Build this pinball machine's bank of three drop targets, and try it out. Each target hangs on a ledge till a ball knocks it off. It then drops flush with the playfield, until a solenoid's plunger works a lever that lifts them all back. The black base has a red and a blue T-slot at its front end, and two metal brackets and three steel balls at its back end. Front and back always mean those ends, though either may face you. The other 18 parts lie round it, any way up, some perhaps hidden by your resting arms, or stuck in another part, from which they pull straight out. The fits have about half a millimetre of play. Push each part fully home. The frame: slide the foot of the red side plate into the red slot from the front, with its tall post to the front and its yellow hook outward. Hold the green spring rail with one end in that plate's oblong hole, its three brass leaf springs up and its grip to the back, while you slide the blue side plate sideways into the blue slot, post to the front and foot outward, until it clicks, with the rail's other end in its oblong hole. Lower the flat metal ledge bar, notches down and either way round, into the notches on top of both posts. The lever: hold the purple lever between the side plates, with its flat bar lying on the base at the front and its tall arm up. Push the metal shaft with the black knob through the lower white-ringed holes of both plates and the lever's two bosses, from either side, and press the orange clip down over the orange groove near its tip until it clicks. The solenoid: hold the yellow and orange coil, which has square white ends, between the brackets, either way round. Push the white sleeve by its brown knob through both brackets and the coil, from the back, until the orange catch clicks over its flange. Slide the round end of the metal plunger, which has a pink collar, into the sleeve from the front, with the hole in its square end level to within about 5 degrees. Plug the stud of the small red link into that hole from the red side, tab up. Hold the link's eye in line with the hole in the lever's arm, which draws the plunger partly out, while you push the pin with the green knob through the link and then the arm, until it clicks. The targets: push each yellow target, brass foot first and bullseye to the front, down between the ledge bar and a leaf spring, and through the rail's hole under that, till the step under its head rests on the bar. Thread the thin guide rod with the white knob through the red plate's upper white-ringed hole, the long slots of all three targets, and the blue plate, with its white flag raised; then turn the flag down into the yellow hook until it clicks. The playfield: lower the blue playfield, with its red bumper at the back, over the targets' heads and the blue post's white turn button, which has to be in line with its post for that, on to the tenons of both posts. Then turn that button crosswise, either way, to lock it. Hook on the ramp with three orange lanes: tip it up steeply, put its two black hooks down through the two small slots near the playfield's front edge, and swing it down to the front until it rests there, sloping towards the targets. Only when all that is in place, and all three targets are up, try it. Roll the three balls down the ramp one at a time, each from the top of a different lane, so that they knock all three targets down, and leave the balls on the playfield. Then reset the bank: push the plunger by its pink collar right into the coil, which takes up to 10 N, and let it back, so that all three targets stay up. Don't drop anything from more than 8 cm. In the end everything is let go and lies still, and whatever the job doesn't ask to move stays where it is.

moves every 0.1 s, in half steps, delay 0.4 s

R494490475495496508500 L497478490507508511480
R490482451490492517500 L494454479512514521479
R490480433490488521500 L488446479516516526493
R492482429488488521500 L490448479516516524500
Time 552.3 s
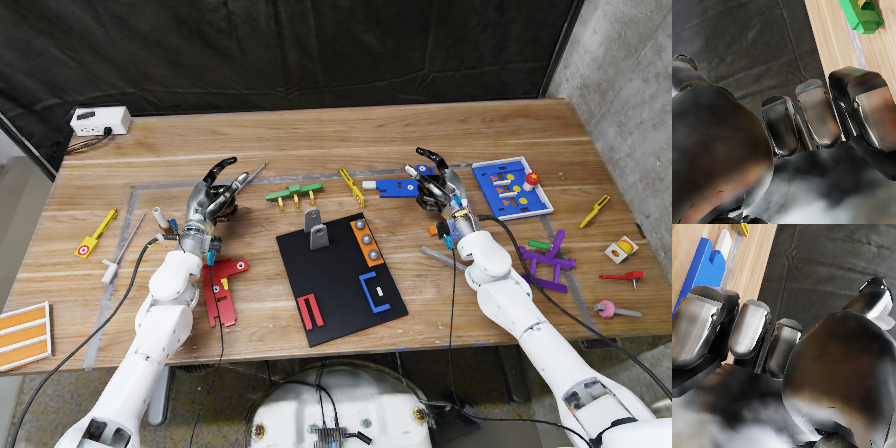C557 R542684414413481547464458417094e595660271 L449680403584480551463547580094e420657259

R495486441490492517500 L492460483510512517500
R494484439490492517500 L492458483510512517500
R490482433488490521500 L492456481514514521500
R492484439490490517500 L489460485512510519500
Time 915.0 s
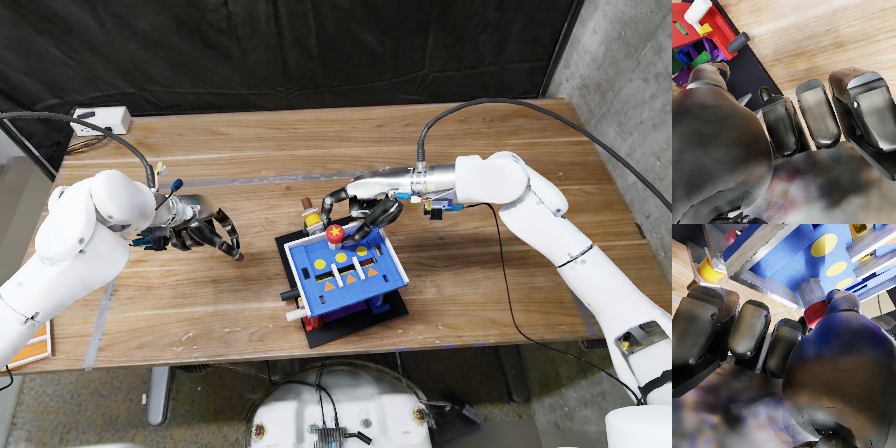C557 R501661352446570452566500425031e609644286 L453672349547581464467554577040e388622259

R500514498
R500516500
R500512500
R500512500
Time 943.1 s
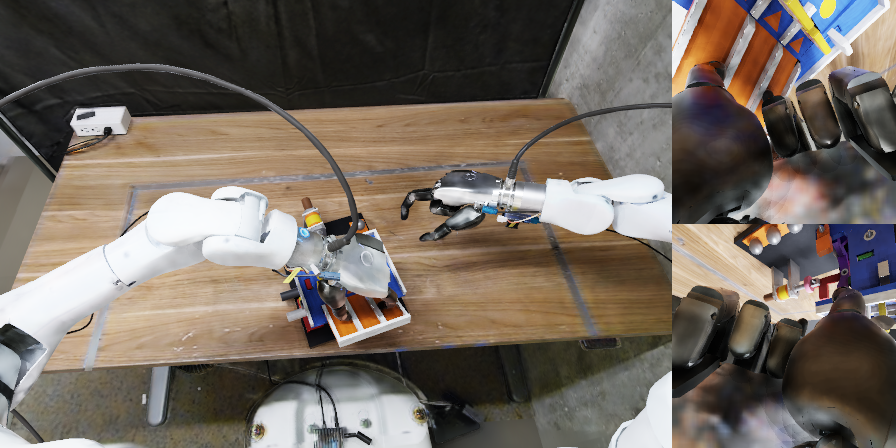C557 R538671363440577479560527425042e629601291 L511669319497599510594500535046e398623282

L501510490519500508490
L501504494508500503490
L498504496
L498504496
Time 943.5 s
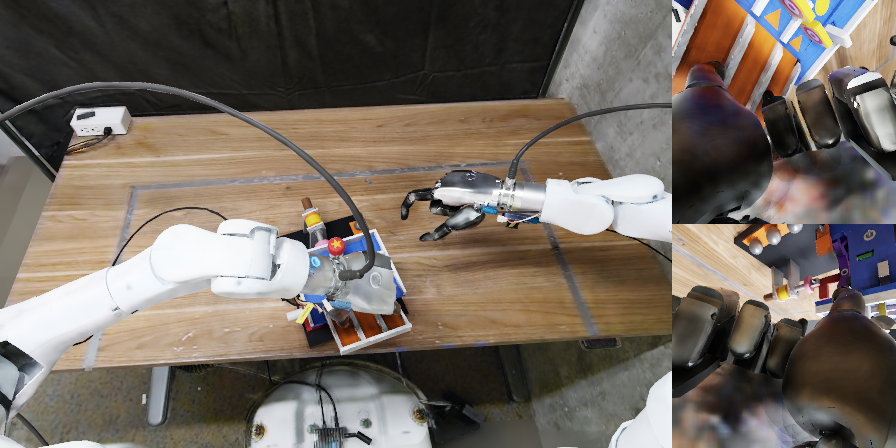C557 R538671363440577479560527425042e629601291 L512671318492597524594500534046e398625280

L498504496
L500502496
L500502496
L500504498
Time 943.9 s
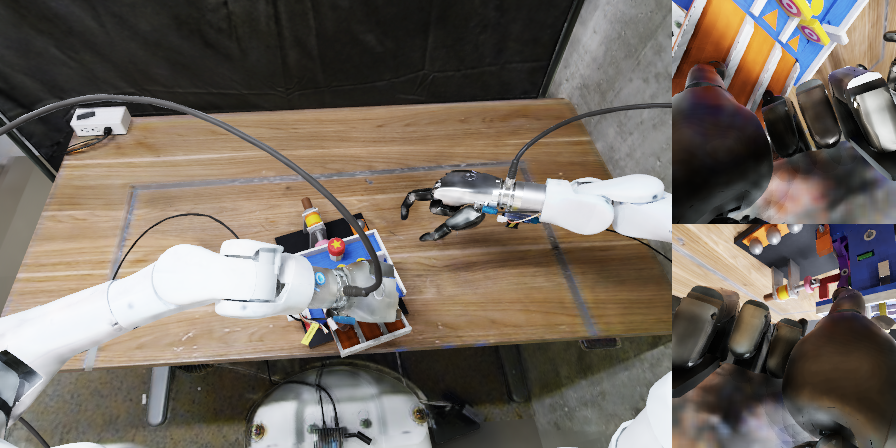C557 R538671363440577479560527425042e629601291 L512671318490596528594499534046e398626279

L500504498
L498504498500500502514
L498506498500500502509
L498506498498500500517
L498504496498500500512
L496506496498500502506
L497506494
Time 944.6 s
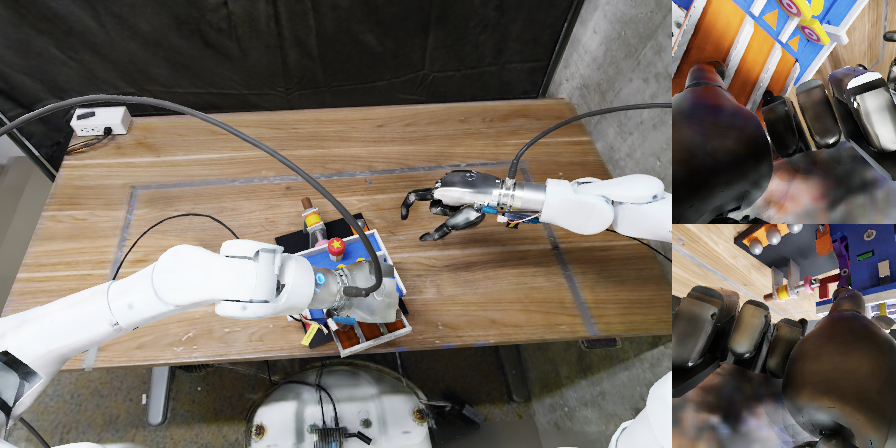C557 R538671363440577479560527425042e629601291 L512671318490595529594499534049e398626279

L497506492
L497506492
L492502495498500502512
L490498499498500500511
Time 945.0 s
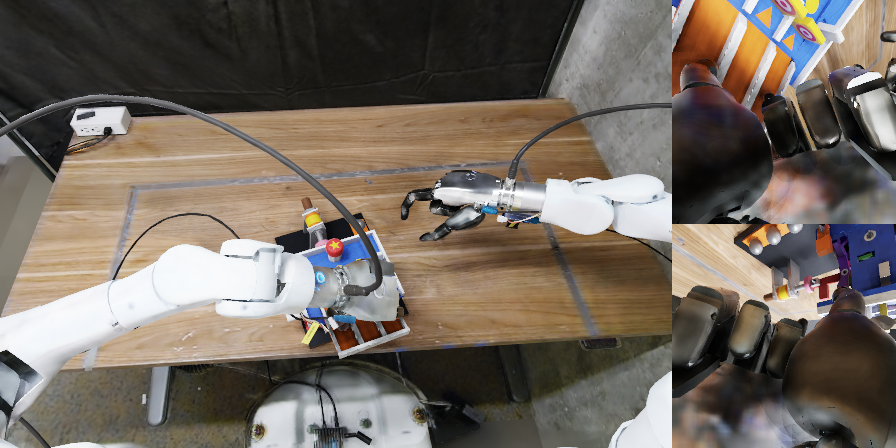C557 R538671363440577479560527425042e629601291 L512671319491595529594499535060e398626279

L490502497498502502506
L494502497
L496502498
L498502496
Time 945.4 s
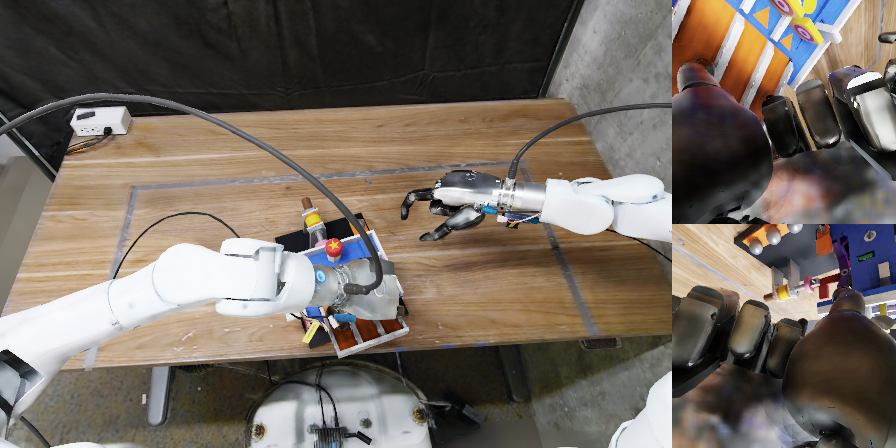C557 R538671363440577479560527425042e629601291 L511671319491595529594499535069e398626279

L500500496
L500500496
L500500496
hold
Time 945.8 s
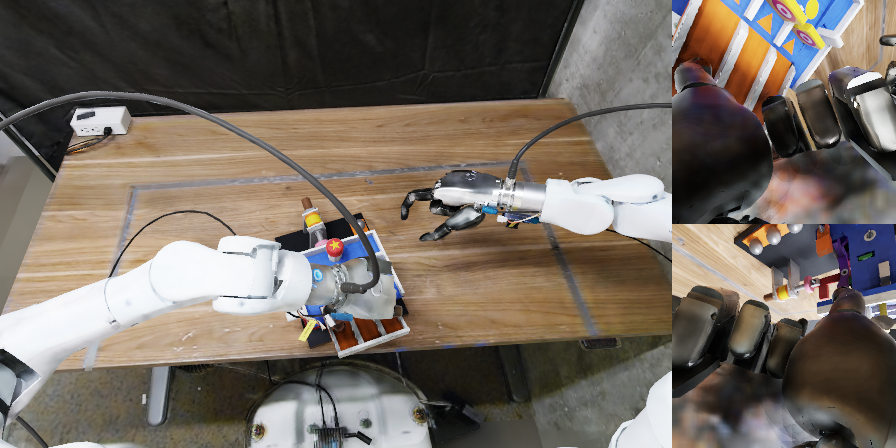C557 R538671363440577479560527425042e629601291 L511671319490595528594500534071e397625279

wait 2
R491514505505490492500 L503472490
R483528510512480483500 L504444482
R475524514516480481500 L485432487
R474516516515482485500 L461438490
R479516512511484487500 L450450493506496501500
R479514512511484489500 L444458493506498501500
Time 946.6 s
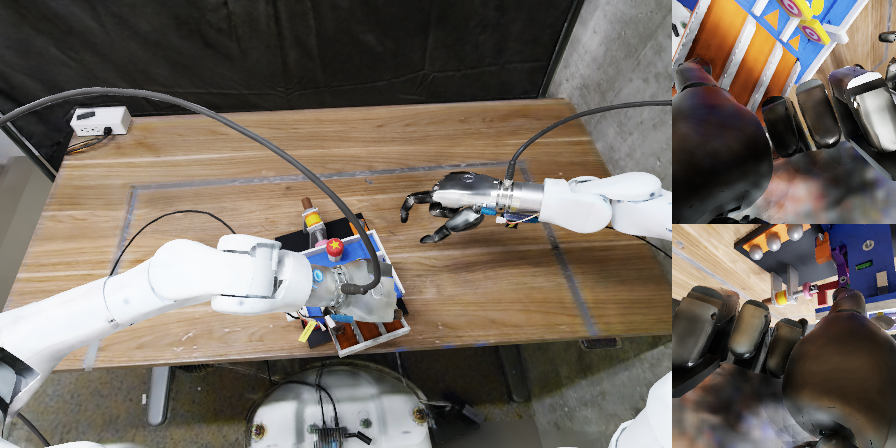C557 R538675363446581478567525430042e628601294 L511667316490596526594501534071e396622278

R481514512511484487500 L439462490
R481514512511486487500 L430466494
R483506508509490493500 L454478500
R485508509509490493500 L452480498e481458444
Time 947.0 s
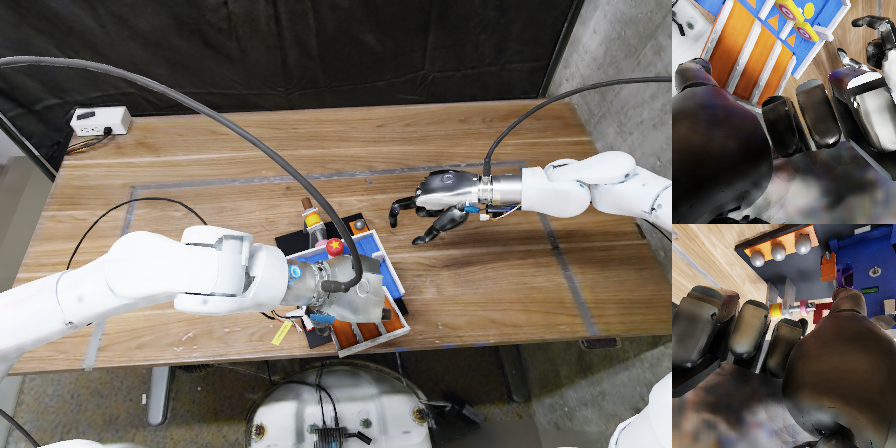C557 R534680365459589480578523442042e623601301 L501656311491596527594500533071e388611271

R485514511509488489500 L445472487e481432420
R479516512511486487500 L430468492
R483508510509490493500 L450480499504496504500
R485508509507490493500 L449476491e503554450
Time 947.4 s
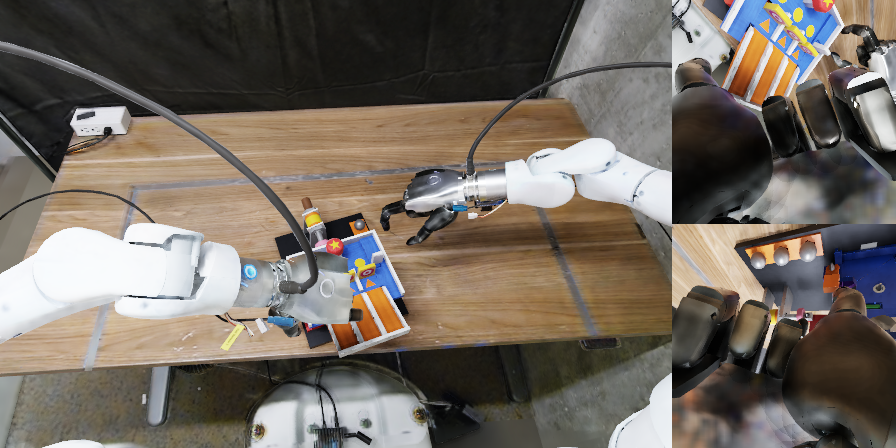C557 R532683366466592482583521449042e620601305 L492651309491596527594500533071e383601260

R485514511509486489500 L435468486e506596454
R479516510511484487500 L427460485e510604455
R483506508509490493500 L454472500503496494500
R483508508509490491500 L458476500
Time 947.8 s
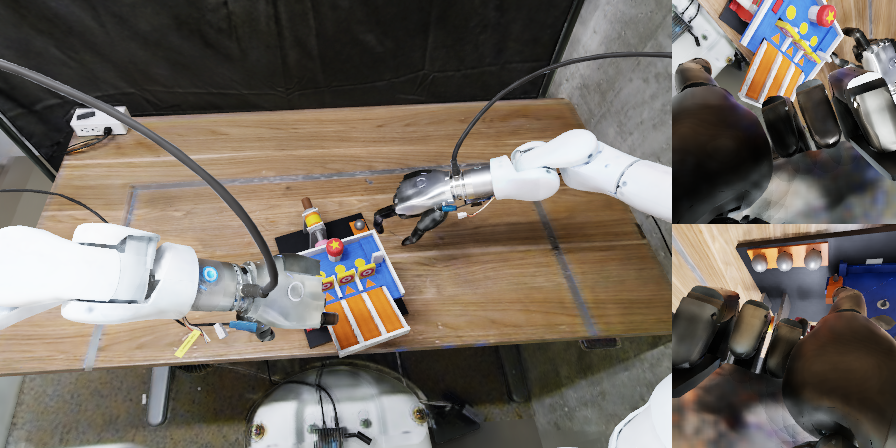C557 R530687368476596486589516458042e616601309 L481647305488595527594502533071e382601248

R483514510509488489500 L445472489
R477514510511484487500 L435466490
R485508507507490491500 L456478498e504514480
R485508507507490493500 L458480498e502508480
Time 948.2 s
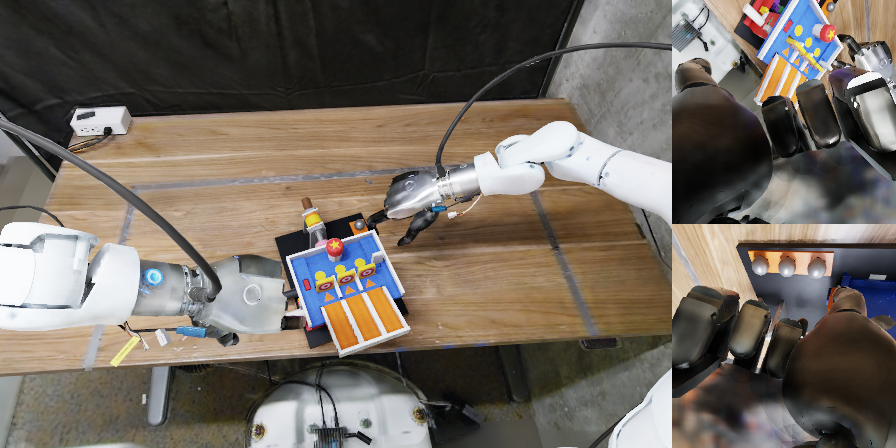C557 R527691369485598490593511466042e612601313 L470641302490596527594500533071e383612242

R487514509509490491500 L453476490
R483514506509488491500 L450476493
R486512505507490493500 L458480494
R490508503505492494500 L468486497
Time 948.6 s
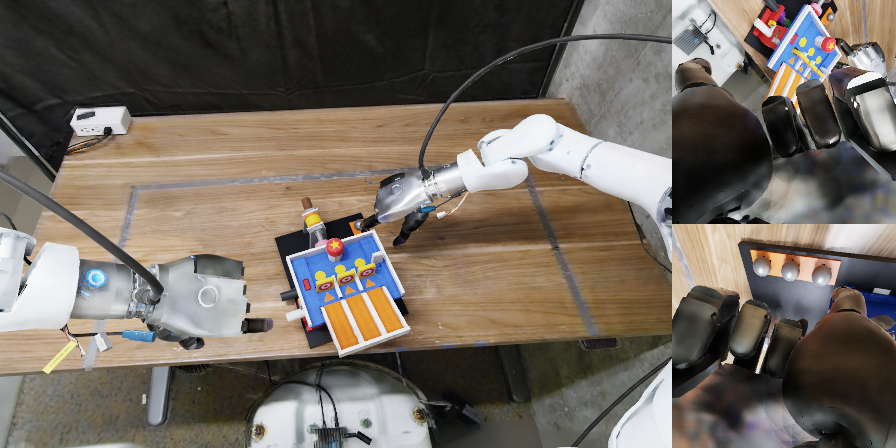C557 R525694371493600495596506474042e608601316 L460637300490596527594500533071e383614237

R494514501502496496500 L484492501e497480484
R494518501 L494496501e497480488
R496520500500498498500
R496518500
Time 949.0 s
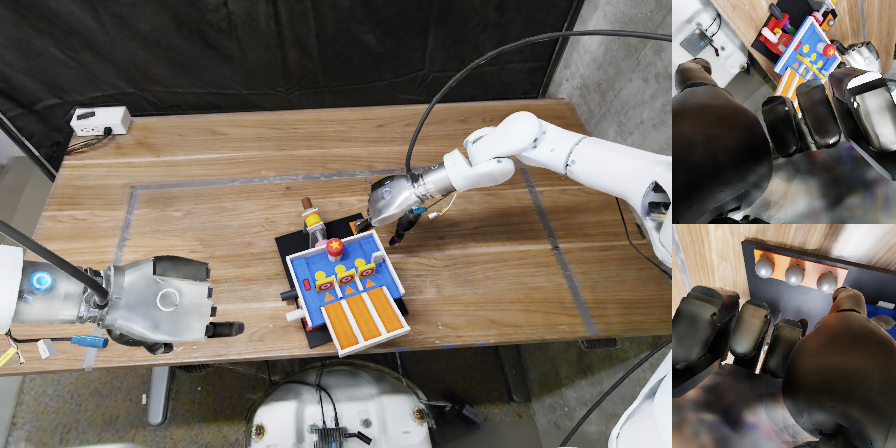C557 R523696372498600499598502480042e605601318 L453633298490596528594500534071e383613233

R494516499
R496516500502498498500
R496516500
R494510497
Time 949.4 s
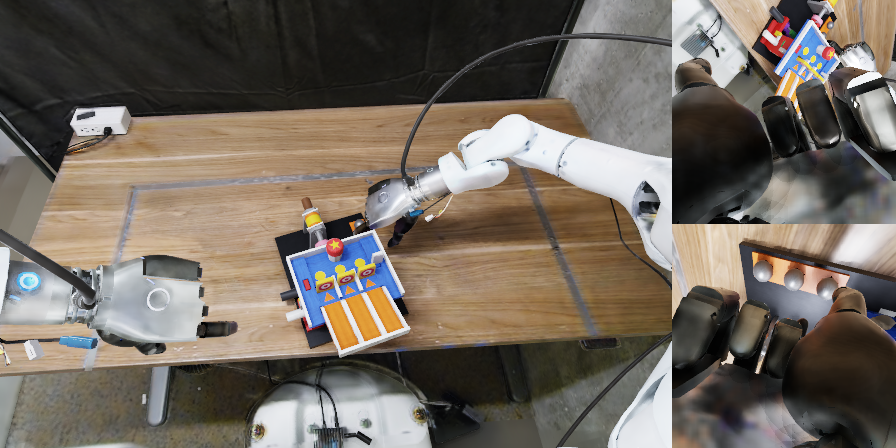C557 R523699372499600500598501481042e604602318 L453633298490596528594500534071e383612232

R496506498 Le498488496
Le498488496
hold
hold
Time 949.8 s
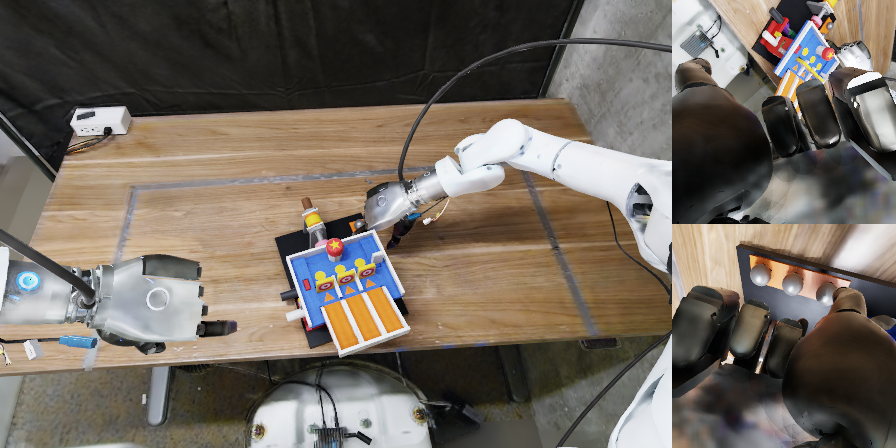C557 R523702372499600501598501481042e603603319 L453633298490595528594500534071e383612232

hold
hold
hold
hold
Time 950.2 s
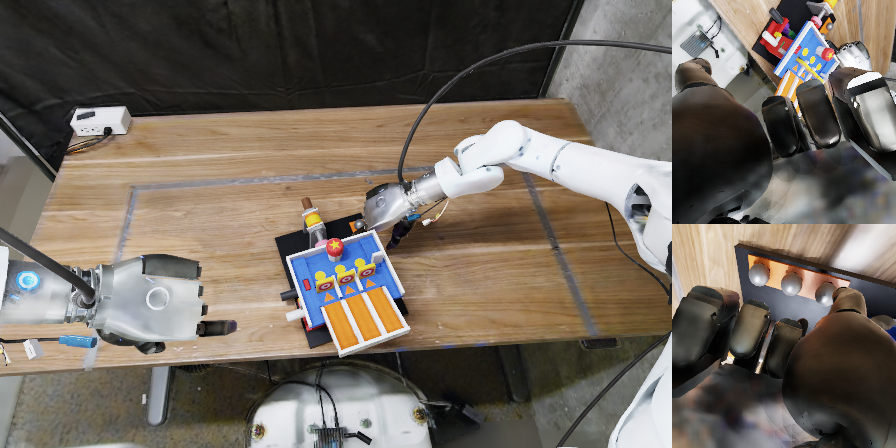C557 R523702372499600501598501481042e603603319 L453633298490595528594500534071e383611231

hold
R498518500
R496532502
R496530498498498498500
R498524496
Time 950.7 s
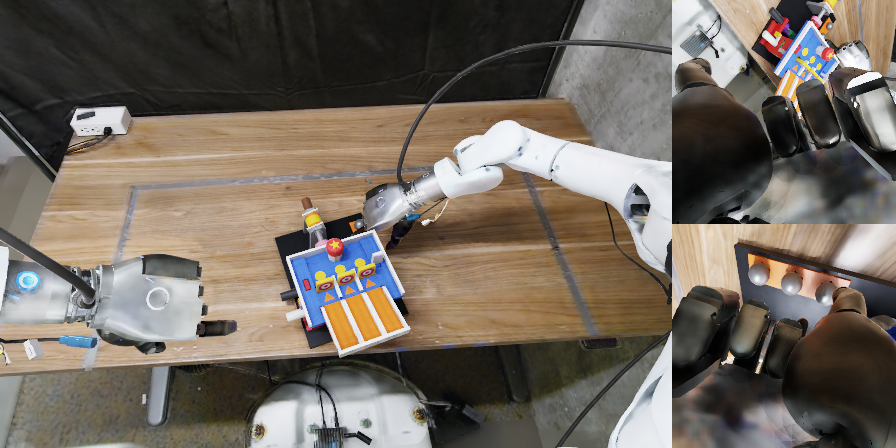C557 R522702372499600501598501481042e602604319 L453633298490595528594500534071e383610231

R498520498
R500522498
R500512500
R498510500
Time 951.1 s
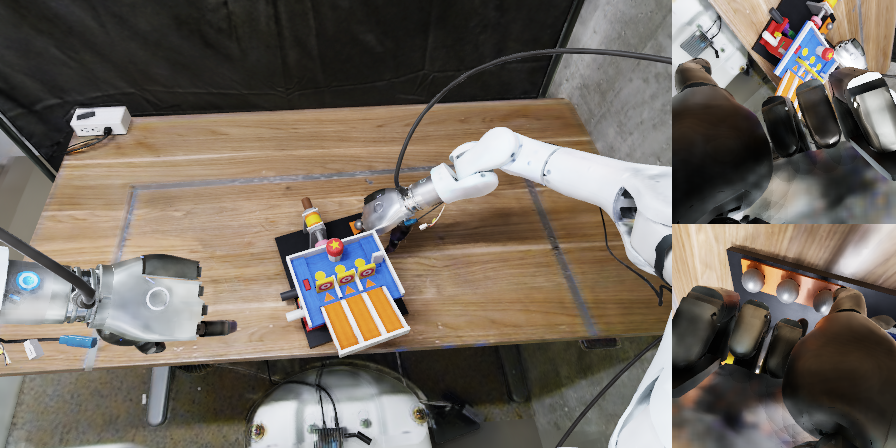C557 R522708372500600500598500482042e600606320 L453633298490595528594500534071e383610231

R498512500
R500514498
R498510496500500500491
R496506496500500500491
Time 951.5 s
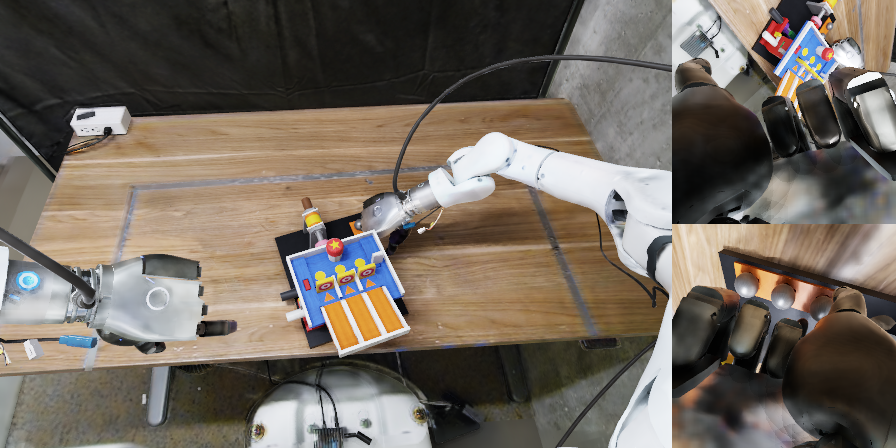C557 R522710372500600500598500482042e599608320 L453633298490595528594500534071e383610231

R496502496500500500486
R498502496500500500490
R498500496500500500474
R500500498500500500477
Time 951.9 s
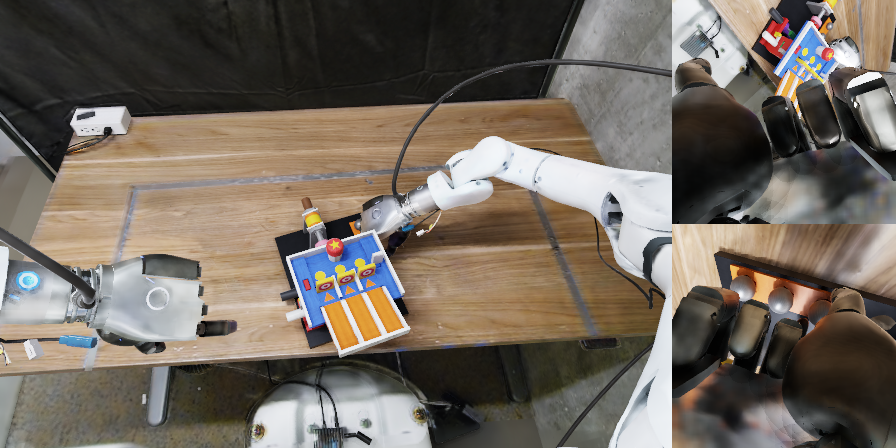C557 R521712372500600500598500482031e598609320 L453633298490595528594500534071e383610231

R500500498500500502478
R500500498500500502478
hold
hold
